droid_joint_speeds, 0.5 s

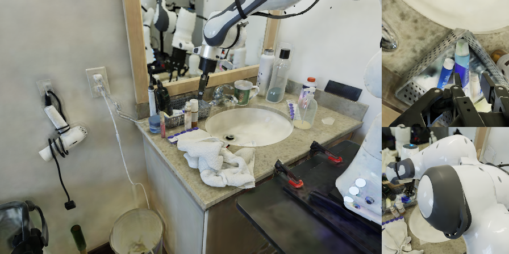R joints -27 41 35 -100 -10 135 -42, 657 90 100, -3 26 -97, -74 64 19, 31. Camera -100 629 505, 72 -46 -52, -54 -84 1

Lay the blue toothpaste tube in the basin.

[0.03, 0.05, -0.02, 0.03, -0.02, 0.02, 0.02, 0.65]
